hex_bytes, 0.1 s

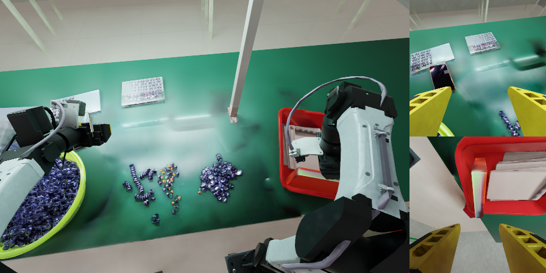R 352 499 214, 37 92 -11, 19 4 98, 62. L -372 518 351, 10 60 79, 99 -3 -11, 94. Camera 705, 0 86 52, 100 0 0

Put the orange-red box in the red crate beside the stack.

8008008008048007F555C800800800800800800004
